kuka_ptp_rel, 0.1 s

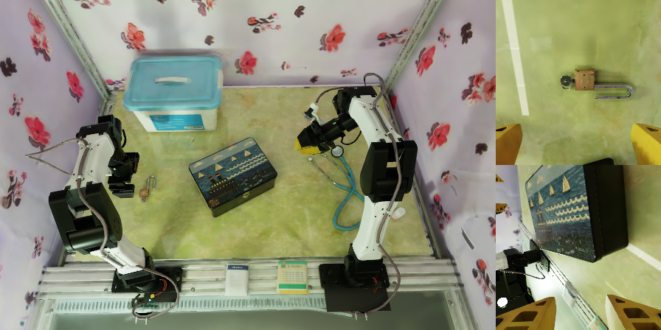R joints 2 117 103 -89 -51 -20, 346 -159 172, -18 77 -61, 19 -58 -79, 34. L joints 12 92 73 -71 0 -80, 276 363 112, -1 0 -100, 100 4 -1, 75. Camera -152 11 960, 49 -1 -87, -2 -100 0

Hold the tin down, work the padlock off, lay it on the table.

END
